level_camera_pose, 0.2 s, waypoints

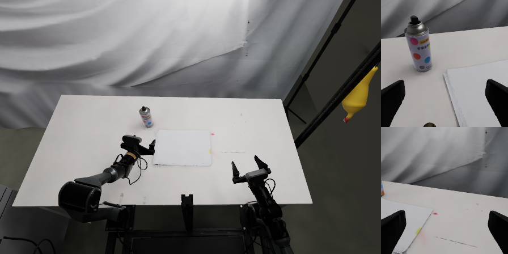R 231 841 363, -25 12 96, 97 -1 26, 100. L -240 894 502, 22 42 88, 97 -1 -24, 100. Camera 1039, -1 84 54, 100 1 0
R558710341475512596597499526100 L440723375522542588597499476100

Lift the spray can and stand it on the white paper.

L437726395515536592599500484100
